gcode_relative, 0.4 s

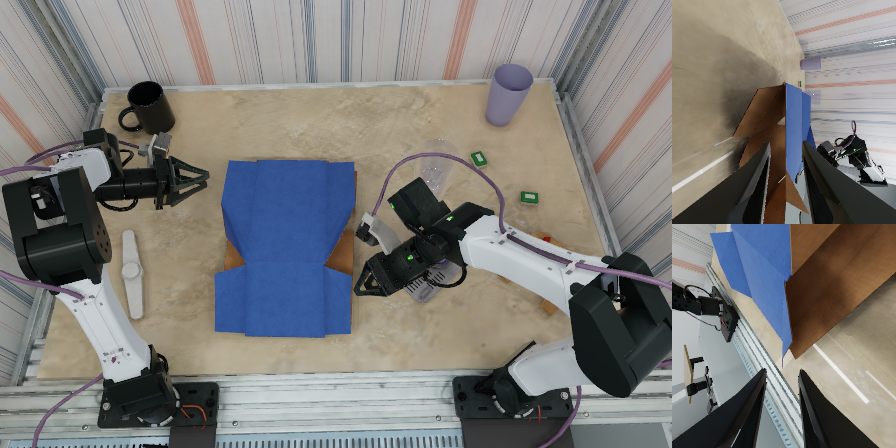R 171 -54 111, -14 65 -75, 51 -60 -62, 30. L 398 251 125, 28 -90 -34, 0 -35 93, 31. Camera -169 -2 936, 50 0 -87, -2 -100 -1

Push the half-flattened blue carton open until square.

T1 G91 G1 X-5.9 Y7.4 Z-19.2 A-0.9 B0.8 C0.2 S30.4
T2 G91 G1 X8.1 Y-4.5 Z-10.1 A0.7 B-1.9 C-0.2 S30.4
